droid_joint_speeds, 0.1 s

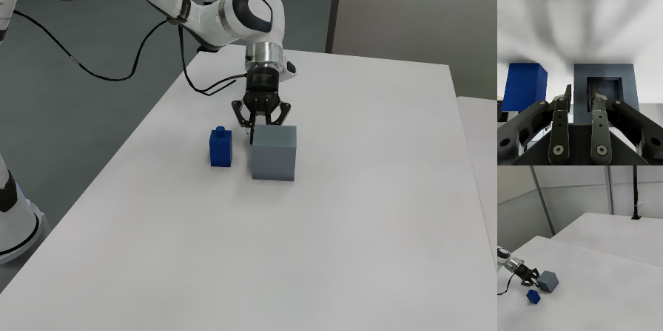R joints 42 34 2 -92 -41 92 -41, 524 266 47, 14 -75 -64, 98 18 0, 28. Camera 722 -545 617, -21 77 -61, 97 26 0

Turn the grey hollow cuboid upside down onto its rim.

[0.02, 0.00, 0.00, 0.03, 0.01, -0.04, -0.01, 0.52]
